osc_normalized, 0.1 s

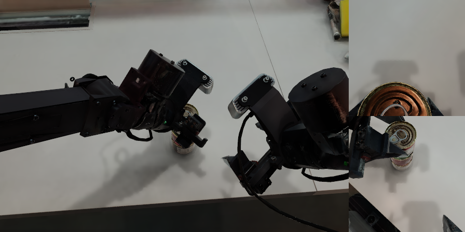R 192 -122 175, 48 43 -77, 67 -74 0, 87. L 297 -33 104, 42 -48 -77, -76 -65 -1, 52. Camera -42 9 609, 56 -3 -83, -6 -100 0

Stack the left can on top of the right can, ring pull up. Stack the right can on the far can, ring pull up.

[-0.002, 0.002, 0.000, 0.000, 0.000, 0.000, -0.99, 0.002, 0.001, -0.004, 0.000, 0.000, 0.000, 0.08]
